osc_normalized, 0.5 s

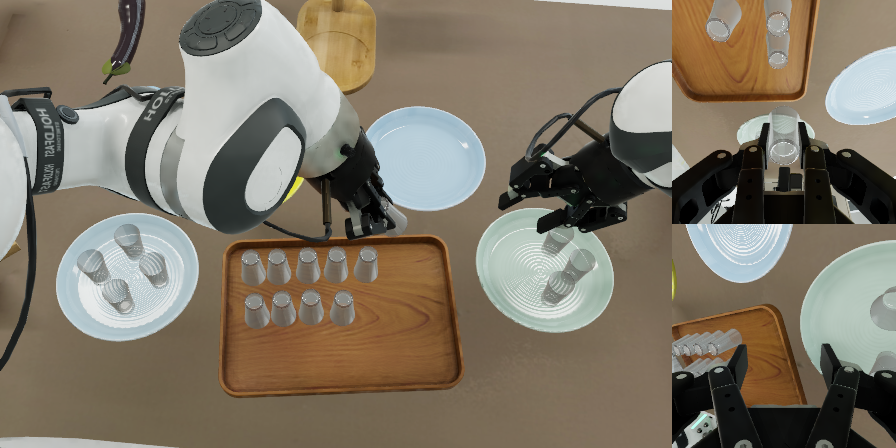R 419 -218 126, 3 51 -86, -18 -84 -50, 62. L 388 -43 159, 7 -44 -90, 99 12 3, 27. Camera -16 3 850, 49 1 -87, 6 -100 2

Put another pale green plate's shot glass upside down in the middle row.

[-0.084, -0.251, -0.119, -0.312, 0.034, -0.057, -0.41, -0.029, -0.095, -0.104, 0.328, 0.034, 0.007, 1.00]
